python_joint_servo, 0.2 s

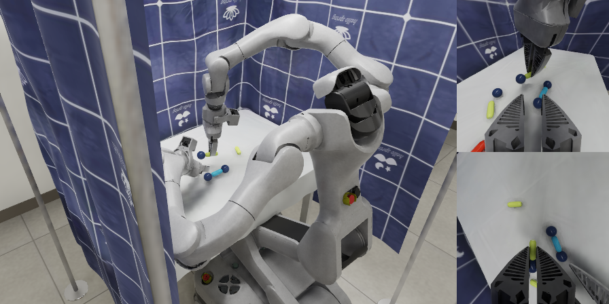R joints 53 7 -126 -79 -46 62 12, 483 51 81, 21 -7 -98, -88 42 -22, 16. L joints 93 64 -19 -132 -41 41 -44, 433 140 73, 37 -69 -62, -89 -46 -2, 47. Camera -465 763 889, 63 -53 -56, -65 -76 0
right.servo_j([0.930, 0.130, -2.198, -1.378, -0.794, 1.090, 0.209])
right.gripper.move(0.016)
left.servo_j([1.616, 1.121, -0.330, -2.295, -0.723, 0.714, -0.774])
left.gripper.move(0.047)

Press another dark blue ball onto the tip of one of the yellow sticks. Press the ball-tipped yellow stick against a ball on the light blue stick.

right.servo_j([0.920, 0.161, -2.233, -1.289, -0.658, 1.105, 0.258])
right.gripper.move(0.000)
left.servo_j([1.766, 1.049, -0.424, -2.360, -0.694, 0.726, -0.739])
left.gripper.move(0.048)
